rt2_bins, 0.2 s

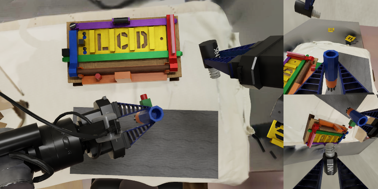R 417 -148 284, 17 57 -81, -51 75 42, 32. L 310 -28 201, 29 -90 -31, -95 -31 -1, 32. Camera 304 1 749, 10 -3 -100, 0 -100 3

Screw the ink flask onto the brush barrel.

0 120 135 128 150 113 137 255 128 128 128 128 128 128 255
